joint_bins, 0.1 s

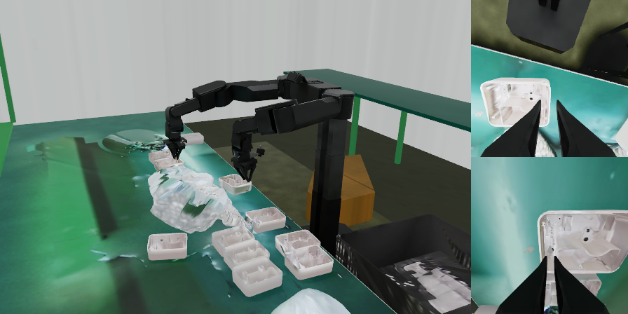R joints -84 19 102 -30 -22 78 13, 589 -263 44, 0 0 -100, 99 14 0, 11. L joints 93 -30 -111 100 -11 -71 20, 379 144 65, -16 -4 -99, -28 96 0, 25. Camera 998 1680 765, -33 -88 -34, -94 35 0

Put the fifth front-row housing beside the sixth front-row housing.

127 127 128 129 129 129 126 28 128 128 128 128 128 128 128 66
